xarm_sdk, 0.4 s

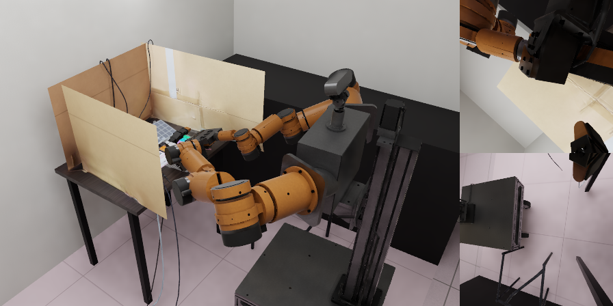R 712 -85 34, -26 21 -94, -71 63 33, 150, tips -94 -45 167, -184 -207 115, -161 -230 108, -37 -90 43, -19 -109 35. L 780 -75 158, 4 -94 33, 11 -33 -94, 151, tips -95 47 167, -184 208 114, -160 229 103, -37 91 41, -19 109 34. Base. Camera -314 1304 1267, 43 -70 -56, -85 -52 0
right.set_servo_cartesian([712.4, -85.1, 34.0, 160.7, -0.8, -131.2])
right.set_gripper_position(850)
right.move_thumb(-94.4, -45.4, 167.2)
right.move_index(-183.9, -206.5, 115.1)
right.move_middle(-160.6, -229.7, 107.7)
right.move_ring(-36.9, -90.2, 43.5)
right.move_little(-19.0, -109.0, 34.7)
left.set_servo_cartesian([780.5, -75.0, 158.5, -70.4, 5.1, -175.8])
left.set_gripper_position(850)
left.move_thumb(-95.2, 46.9, 166.7)
left.move_index(-183.8, 208.1, 114.2)
left.move_middle(-160.1, 229.2, 103.0)
left.move_ring(-37.4, 90.7, 41.4)
left.move_little(-18.5, 109.3, 34.4)
base.move(0.0, 0.0, 0.0)

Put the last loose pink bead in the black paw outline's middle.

right.set_servo_cartesian([712.3, -85.0, 34.0, 160.8, -0.8, -131.2])
right.move_thumb(-93.9, -45.6, 167.1)
right.move_index(-184.1, -206.7, 114.8)
right.move_middle(-161.0, -230.0, 107.4)
right.move_ring(-37.1, -90.4, 43.2)
right.move_little(-18.9, -109.0, 35.0)
left.set_servo_cartesian([780.4, -75.0, 158.5, -70.4, 5.2, -175.8])
left.move_thumb(-95.2, 46.2, 167.0)
left.move_index(-183.6, 207.9, 114.5)
left.move_middle(-160.2, 229.2, 102.6)
left.move_ring(-37.5, 90.8, 41.5)
left.move_little(-18.5, 109.4, 34.6)
base.move(-14.2, -13.9, 1.9)
